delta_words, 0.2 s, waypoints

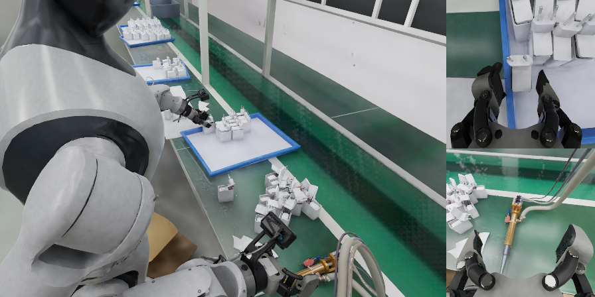R 162 577 397, 82 29 48, 51 -2 -86, 121. L -77 702 1228, 72 64 27, 35 1 -94, 49. Camera 768, 0 57 82, 100 0 0

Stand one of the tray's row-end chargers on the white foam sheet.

L right 5 down 12 away 1 tipaway 0 close 7
